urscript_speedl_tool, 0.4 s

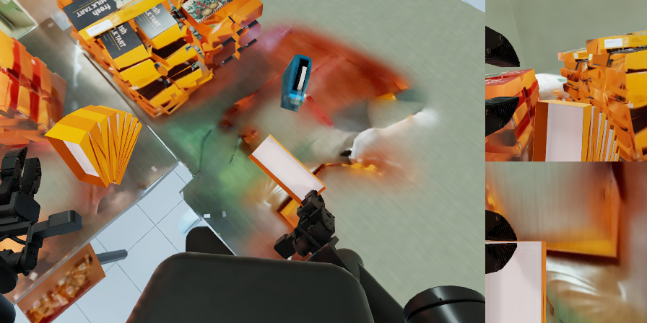R 225 855 101, 26 84 48, -73 -16 66, 2. L -497 611 160, -22 29 93, -6 95 -31, 37. Camera 973, 0 97 24, 100 0 0

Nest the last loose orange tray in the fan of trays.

speedl(in_tool([0.059, 0.133, -0.017, -0.22, -0.18, -0.36]), a=5) # right
rq_move(255) # right
speedl(in_tool([0.000, 0.000, 0.000, 0.00, 0.00, 0.00]), a=5) # left
rq_move(164) # left
